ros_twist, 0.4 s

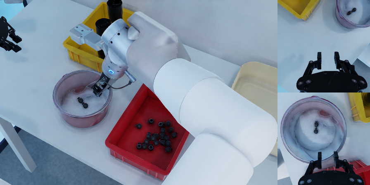R 456 94 116, 8 36 -93, 98 -21 0, 27. L 424 356 183, 30 -36 -88, -77 -64 0, 27. Camera 33 -265 853, 50 30 -81, 51 -86 0

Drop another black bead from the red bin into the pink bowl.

right_twist: {linear: {x: 0.041, y: -0.226, z: -0.048}, angular: {x: -0.14, y: 0.04, z: 0.26}}
right_gripper: {position: 0.027}
left_twist: {linear: {x: 0.000, y: 0.000, z: 0.000}, angular: {x: 0.00, y: 0.00, z: 0.00}}
left_gripper: {position: 0.028}
